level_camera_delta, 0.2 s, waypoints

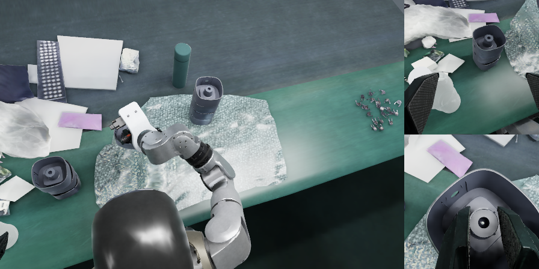R -94 694 338, -48 67 57, 77 0 64, 24. L -323 594 58, 3 58 81, 100 -1 -3, 82. Camera 865, 13 89 43, 99 -14 0

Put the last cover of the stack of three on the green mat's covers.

R466496486499492500476
